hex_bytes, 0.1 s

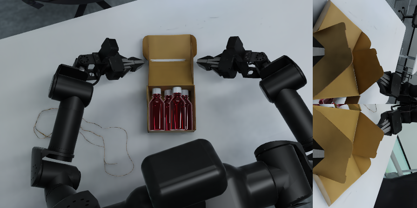R 156 1288 353, -85 50 17, 31 21 92, 0. L -60 1288 350, 84 50 19, 34 -21 -92, 0. Camera 1382, 0 99 16, 100 0 0

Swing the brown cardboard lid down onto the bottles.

7597D7834810836849FFF75382882E7ED8357BAFFF
